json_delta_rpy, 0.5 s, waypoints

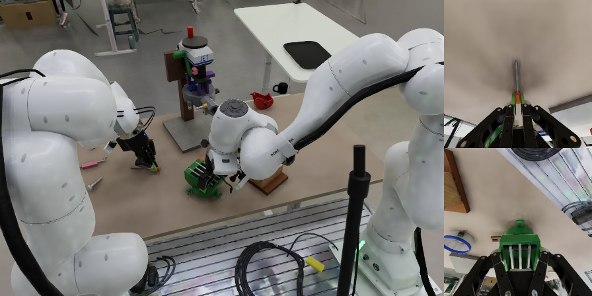R 298 70 51, 20 15 -97, -62 78 -1, 73. L 457 237 17, -12 -29 -95, 92 -39 0, 15. Camera -397 231 834, 72 -21 -66, -28 -96 0

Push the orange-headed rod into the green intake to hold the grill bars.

{"right": {"position": {"x": 1.5, "y": 0.2, "z": -11.2}, "rotation": {"roll": 0.5, "pitch": -0.1, "yaw": 3.5}, "grip": 0.38}, "left": {"rotation": {"roll": 0.0, "pitch": 0.1, "yaw": 0.0}, "grip": 0.00}}
